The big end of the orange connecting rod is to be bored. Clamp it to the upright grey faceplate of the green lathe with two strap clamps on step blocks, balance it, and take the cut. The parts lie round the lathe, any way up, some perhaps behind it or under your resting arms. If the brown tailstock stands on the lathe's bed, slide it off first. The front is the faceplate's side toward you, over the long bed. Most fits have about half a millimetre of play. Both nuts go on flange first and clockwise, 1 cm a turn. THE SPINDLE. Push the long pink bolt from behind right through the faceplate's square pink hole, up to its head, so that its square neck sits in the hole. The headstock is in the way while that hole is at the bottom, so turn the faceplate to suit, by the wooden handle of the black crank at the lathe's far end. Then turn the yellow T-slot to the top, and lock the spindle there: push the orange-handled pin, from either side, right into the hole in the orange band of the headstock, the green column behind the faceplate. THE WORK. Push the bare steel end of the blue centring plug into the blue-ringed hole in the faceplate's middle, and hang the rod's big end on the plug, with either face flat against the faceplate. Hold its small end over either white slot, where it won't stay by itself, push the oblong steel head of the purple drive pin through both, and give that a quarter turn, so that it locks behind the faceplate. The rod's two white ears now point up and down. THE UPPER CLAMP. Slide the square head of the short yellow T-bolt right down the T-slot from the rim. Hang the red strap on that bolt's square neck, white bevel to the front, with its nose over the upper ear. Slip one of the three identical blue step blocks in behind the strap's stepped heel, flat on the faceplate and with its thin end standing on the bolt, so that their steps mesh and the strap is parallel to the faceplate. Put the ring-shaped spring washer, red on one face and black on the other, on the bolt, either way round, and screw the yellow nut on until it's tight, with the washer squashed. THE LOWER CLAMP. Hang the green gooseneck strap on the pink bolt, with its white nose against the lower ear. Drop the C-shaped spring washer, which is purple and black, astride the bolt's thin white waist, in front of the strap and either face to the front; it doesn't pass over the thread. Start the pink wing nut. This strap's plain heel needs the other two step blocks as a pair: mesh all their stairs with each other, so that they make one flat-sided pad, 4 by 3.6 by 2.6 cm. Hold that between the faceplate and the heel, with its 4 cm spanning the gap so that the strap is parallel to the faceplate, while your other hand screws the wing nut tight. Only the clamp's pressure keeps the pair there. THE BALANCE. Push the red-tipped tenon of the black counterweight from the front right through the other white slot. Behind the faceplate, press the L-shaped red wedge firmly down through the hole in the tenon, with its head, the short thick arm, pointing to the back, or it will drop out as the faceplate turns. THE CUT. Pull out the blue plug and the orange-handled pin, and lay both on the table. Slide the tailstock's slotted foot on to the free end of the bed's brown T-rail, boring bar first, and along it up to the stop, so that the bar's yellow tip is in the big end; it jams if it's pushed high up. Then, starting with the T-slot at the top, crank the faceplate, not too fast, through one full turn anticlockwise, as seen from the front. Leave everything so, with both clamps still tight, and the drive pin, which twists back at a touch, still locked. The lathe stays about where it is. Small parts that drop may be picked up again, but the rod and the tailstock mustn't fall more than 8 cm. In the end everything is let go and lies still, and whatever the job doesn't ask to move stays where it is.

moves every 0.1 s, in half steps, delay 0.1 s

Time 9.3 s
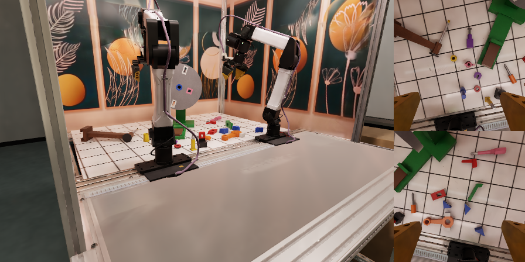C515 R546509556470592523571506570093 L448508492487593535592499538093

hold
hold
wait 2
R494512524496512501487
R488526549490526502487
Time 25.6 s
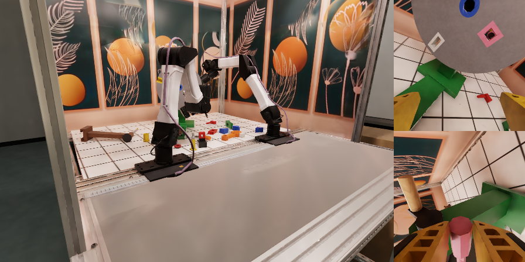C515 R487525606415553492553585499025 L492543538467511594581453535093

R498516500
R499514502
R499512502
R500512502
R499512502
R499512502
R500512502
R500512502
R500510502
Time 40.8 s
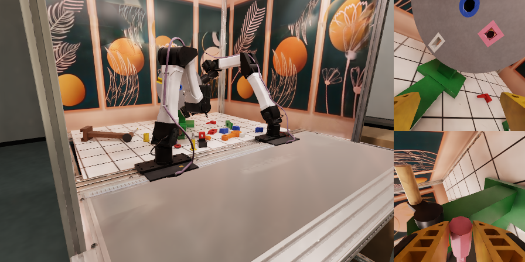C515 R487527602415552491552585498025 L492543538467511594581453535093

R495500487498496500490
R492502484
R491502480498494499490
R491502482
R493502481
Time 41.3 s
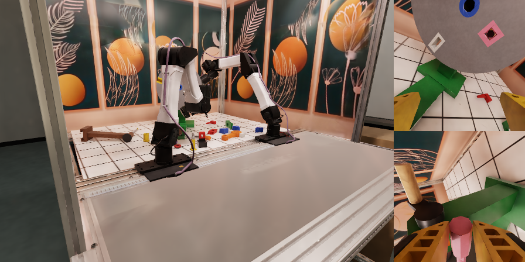C515 R486526602415552491552585498025 L492543538467511594581453535093

R494502483
R493502481
R492502484
R491502482
R494502483
R494502483
R494504485
R494504485
R495504487
R500500500500500500490
hold
hold
hold
R503500503500502500490
R506500509498504500490
R506500509
R506502507
R505502503
R502502501498502499490
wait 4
R504500507500504500490
R507500513500506500490
R511500518500508500490
R511502520500508500490
R511502518500508500490
R511502518500508500490
R511502518500508500490
R511502520500508500490
R511502520500508500490
R511502518500508500490
R511502518502508500490
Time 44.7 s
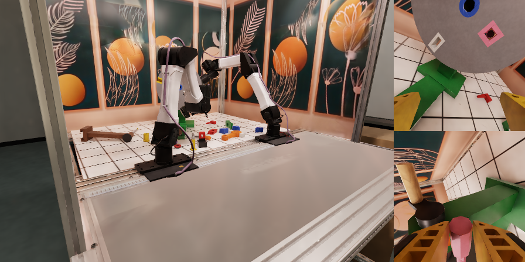C515 R486526602415552491552585498025 L492543538467511594581453535093

R508498516502506500490
R506490515507504502490
R504488515509504502490
R504488515507504502490
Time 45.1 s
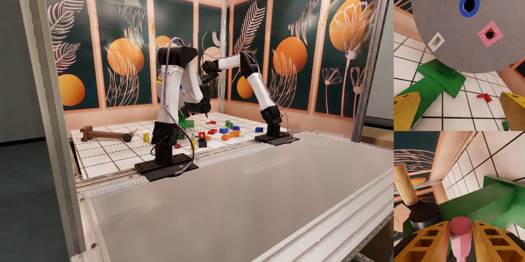C515 R487528601415552490553585495025 L492543538467511594581453535093

R504488515507504502490
R503490514507502502490
R502490508505502503490
R498490500
R497492497
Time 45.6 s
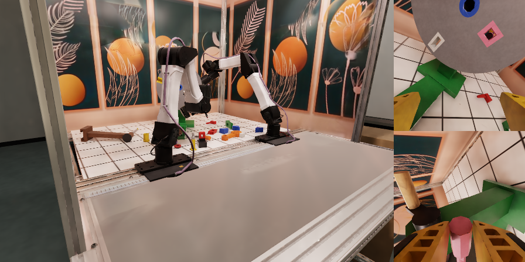C515 R487527604415552494553585496025 L492543538467511594581453535093

R499496494
R499500494
R499504494
R499504496
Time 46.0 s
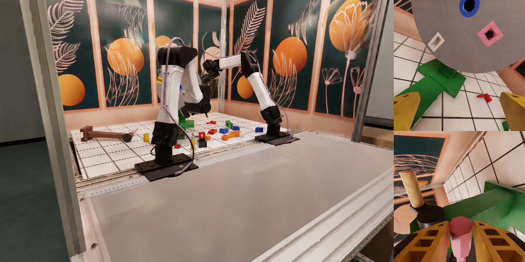C515 R487526604415552494552586498025 L492543538467511594581453535093

R499504496
R497502497
R499502496
R499502496
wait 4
R498500492
R497500486500498500490
R496498483
R495492487
R492486492
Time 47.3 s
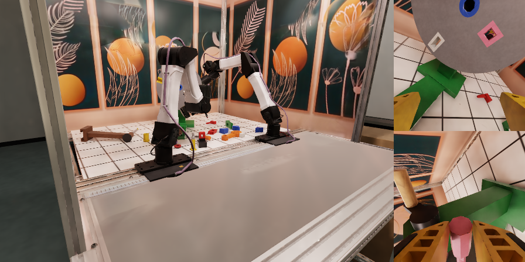C515 R488528603415553493553585496025 L492543538467511594581453535093

R490486494
R490490494
R492490494
R492490494
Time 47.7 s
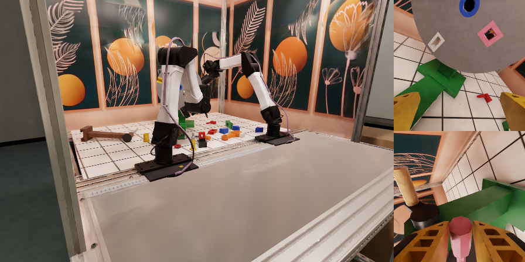C515 R488528602415552493553585496025 L492543538467511594581453535093

R493492496
R496494499
hold
hold
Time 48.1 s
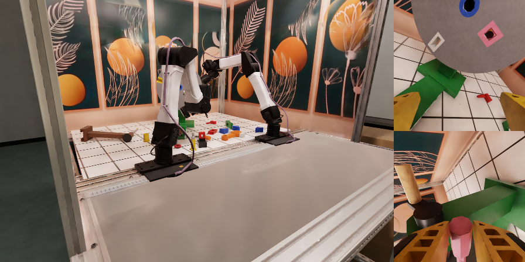C515 R487527602415552493552585497025 L492543538467511594581453535093

hold
R501498498
R500498494
R501498487
R500500484
R500502484
R501502489
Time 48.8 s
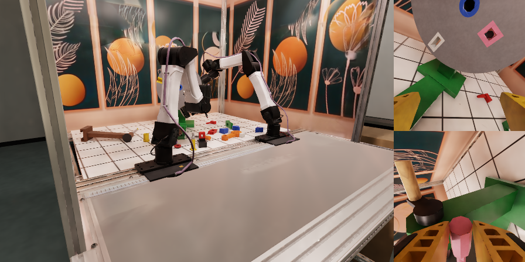C515 R487526600415552493552585498025 L492543538467511594581453535093

R501502496
hold
hold
hold
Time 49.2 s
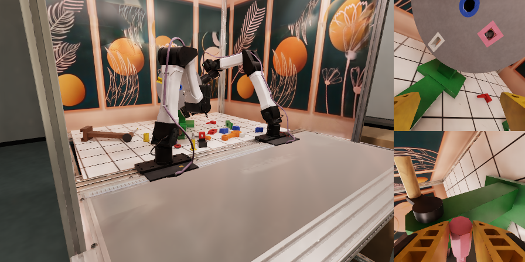C515 R487526599415552494552585498025 L492543538467511594581453535093

R500502494499500496490
R498502486499498496490
R497502482500498494490
R497502482500498494490
R498502476499498494490
R499504471497496495490
R497506466497496495490
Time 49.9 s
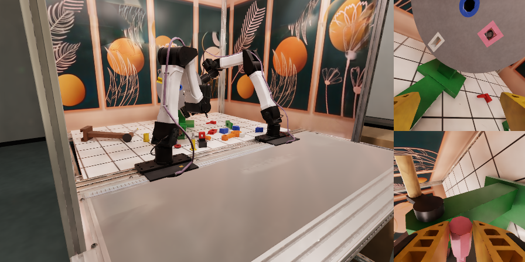C515 R487526598415553495553585499025 L492543538467511594581453535093

R499506465495498495490
R500506475495498495490
R501504481496500493490
R502504485498502490490
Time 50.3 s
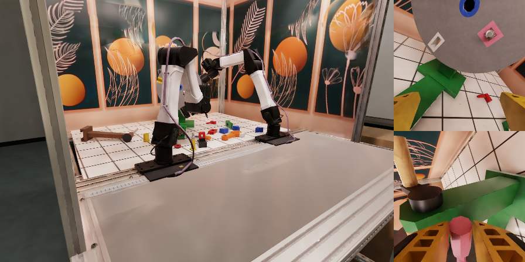C515 R486526594416554493554584500025 L492543538467511594581453535093

R503506479497502488490
R504504474497500486490
R503504472497500486490
R502506468494498485490
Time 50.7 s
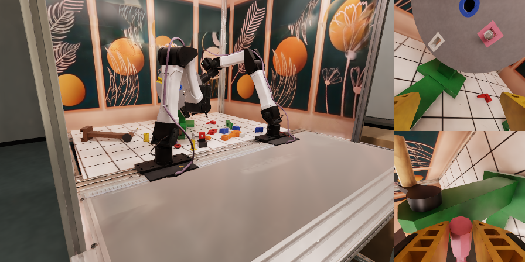C515 R487526594417556495556583500025 L492543538467511594581453535093

R501506463494498483490
R501506456491496482490
R502504458493496481490
R505500472496498485490
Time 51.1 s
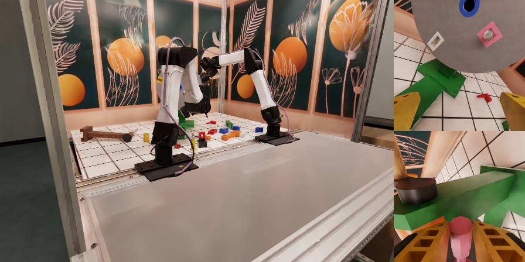C515 R486527589421561493561579499025 L492543538467511594581453535093

R507500478498500484490
R505500480498500484490
R507498480498502484490
R506500484498500486490
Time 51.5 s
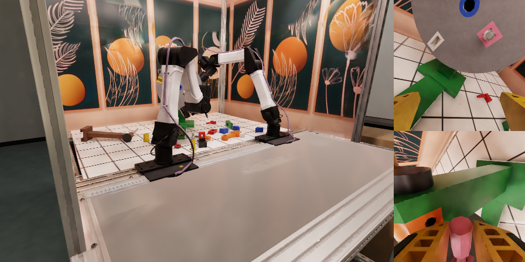C515 R486527586425565493566575499025 L492543538467511594581453535093

R505500480498500490490
R505500478498500492490
R504500483499500494490
R505500486497500495490
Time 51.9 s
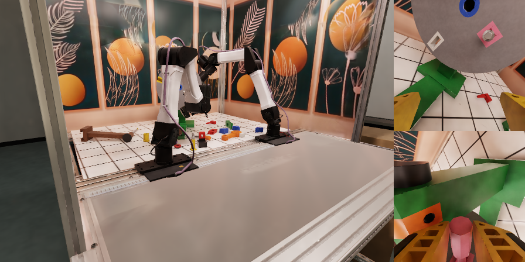C515 R486527584427568494568573500025 L492543538467511594581453535093

R505502486495498495490
R505502486495498497490
R505502486495498497490
R505502486495498497490
R503502487495498497490
R503502489495498497490
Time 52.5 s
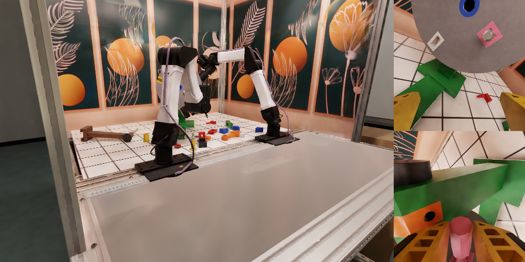C515 R486526584427569494569573500025 L492543538467511594581453535093

R504502493
hold
hold
hold
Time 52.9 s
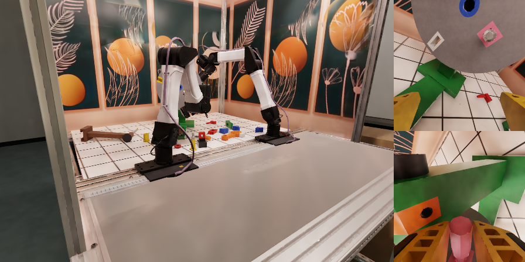C515 R487527582428569493570572499025 L492543538467511594581453535093

R501500496
R500502492499500504490
R499502490
R498502486
R497502482
R499504480
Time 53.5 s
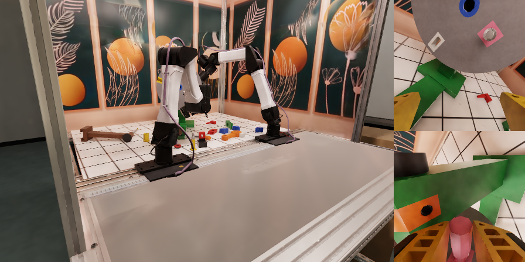C515 R487526582427568494569573498025 L492543538467511594581453535093

R498504478
R497504480
R497504482
R498504476
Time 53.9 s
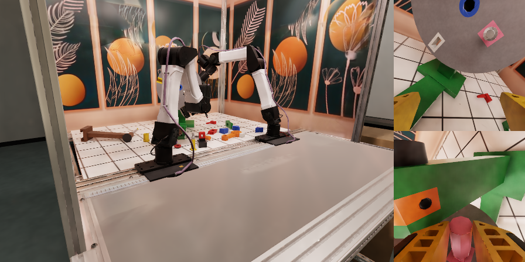C515 R487526580427568494568573498025 L492543538467511594581453535093

R498504469
R498506468
R497506464495494497490
R497508457491490498490
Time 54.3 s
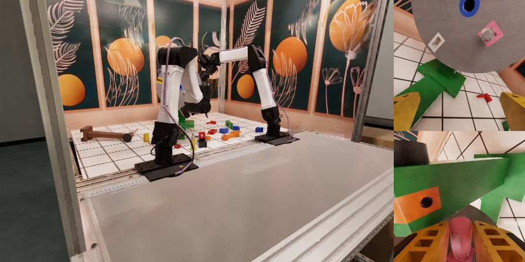C515 R487526580426568497568574498025 L492543538467511594581453535093

R496508452489488499490
R497508447487488497490
R497510441487486497490
R496510435485484498490
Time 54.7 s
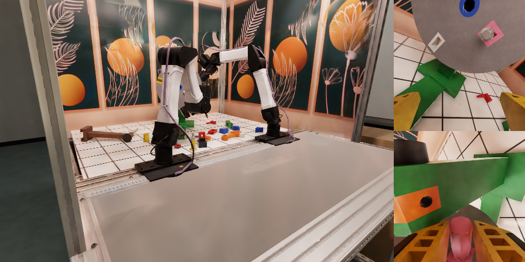C515 R487526580426568497568574498025 L492543538467511594581453535093

R495510433485484498490
R495508433485482498490
R494508436485482498490
R494508436485482498490
R494508436485482498490
R494506436485482498490
R494508436485482498490
R494508436485482498490
R494508436485482498490
R495506441485484498508
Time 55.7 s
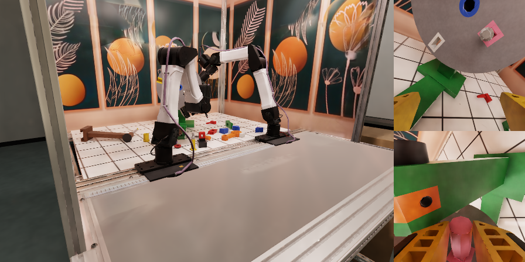C515 R487526580426567497568574498025 L492543538467511594581453535093

R495506448487484497500
R496506453489486497500
R495506458489486497500
R497504464489488497500
R496504470491488496500
R497504474490488494500
R497502480492490494500
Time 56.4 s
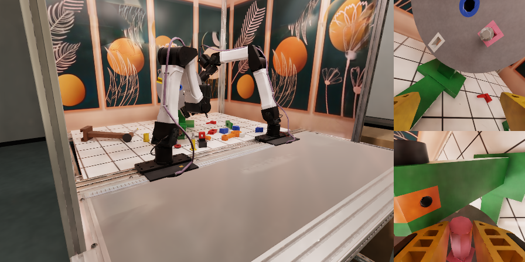C515 R487526580426568497568574498025 L492543538467511594581453535093

R497504486493490496500
R498504492495492495500
R496506493495492497500
R495506487493492498500
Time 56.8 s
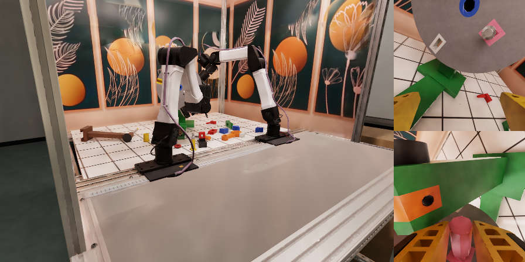C515 R487525580428569497569572498025 L492543538467511594581453535093

R493508481493490498500
R493508481493490498500
R492508475491490498500
R492508469491488498500
R493508465491488498500
R492508461491488498500
R492510454491488498500
R493510450489488499500
R494510444489488497500
R496512437487486497500
R495512431484484496500
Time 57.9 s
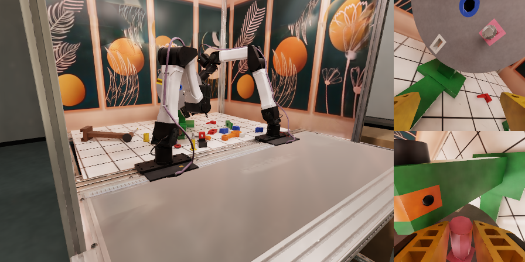C515 R488525580428569497569572498025 L492543538467511594581453535093

R494510429484484496500
R494510429484484496500
R494510429484484496500
R494510429484484496500
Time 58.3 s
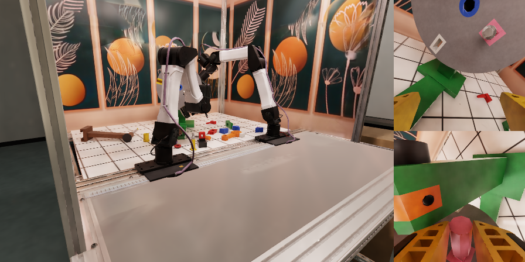C515 R488525580428569497569572498025 L492543538467511594581453535093

R494510429484482496500
R494510429485482498500
R494510429485482498500
R494510429484482496500
R494512429483482496500
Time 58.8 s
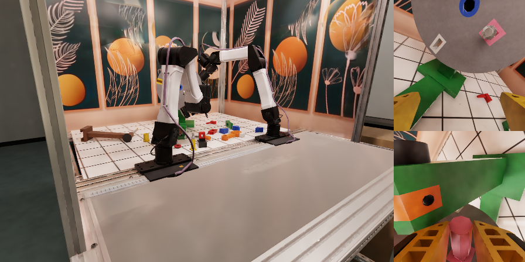C515 R488525580428569498569572498025 L492543538467511594581453535093

R494510429483482496500
R495508448486486495490
R496508462488488495490
R497506472491488496490
R497504480493490496490
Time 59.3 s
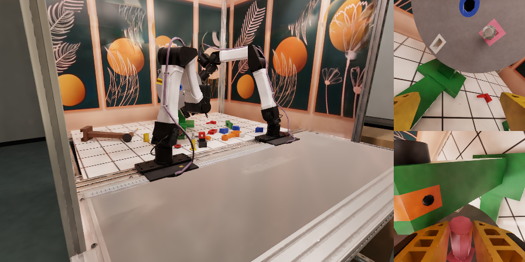C515 R488525580428569498569572498025 L492543538467511594581453535093

R497502486493490496490
R498502492493492496490
R497502497495492497490
R498504500495494497490
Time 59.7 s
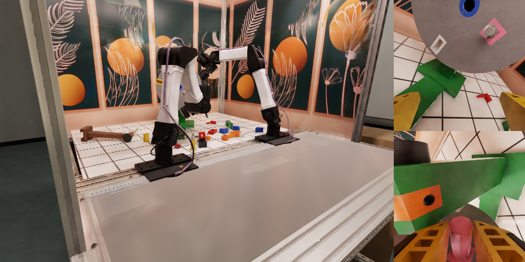C515 R488525580429570497570571498025 L492543538467511594581453535093

R497504505497494495490
R498506507496494491490
R497508503496494491490
R496510499496494493490
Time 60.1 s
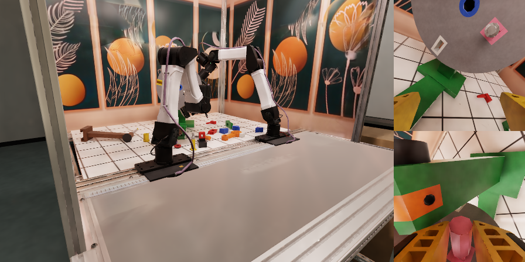C515 R488525580431572495572569498025 L492543538467511594581453535093

R496510501497494495490
R494510501497496497490
R494510501
R494512501
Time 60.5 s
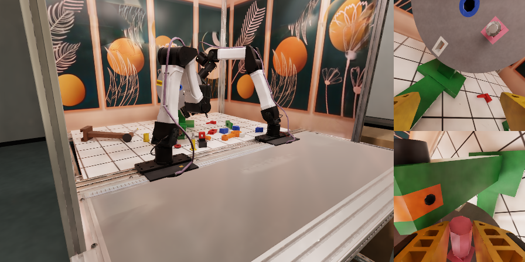C515 R488524580432573495573568498025 L492543538467511594581453535093

R494512501
R494510501
R494510501
R494510501
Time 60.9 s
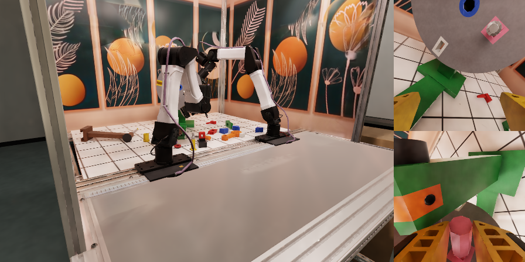C515 R488524580433574494574567498025 L492543538467511594581453535093

R496510501
R496510501
R496510501
R496510501
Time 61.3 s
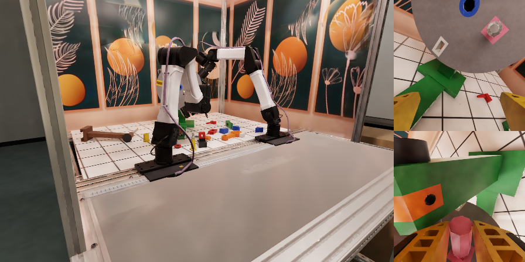C515 R488524580433574493574567498025 L492543538467511594581453535093

R496510501
R496508501
R499506502
R499506504
